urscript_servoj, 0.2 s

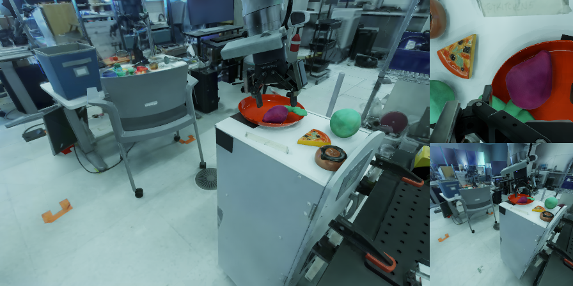R joints 1 32 2 -97 -4 111 85, 590 25 445, -30 -5 -95, 94 17 -30, 88. Camera 330 464 687, 61 -53 -59, -67 -74 -2
servoj([0.0177, 0.5586, 0.0434, -1.6945, -0.0723, 1.9424, 1.4878])
rq_move(0)

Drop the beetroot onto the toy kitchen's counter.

servoj([0.0171, 0.5511, 0.0423, -1.7431, -0.0754, 2.0074, 1.4899])
